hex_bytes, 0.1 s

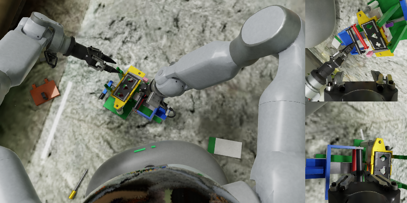R -42 1089 290, -34 94 8, -83 -34 43, 16. L -139 957 370, 79 59 -17, -28 59 76, 66. Camera 1261, 0 97 24, 100 0 0

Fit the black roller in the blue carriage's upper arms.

7F77FC8147F184081EFFF80080080080080080051C
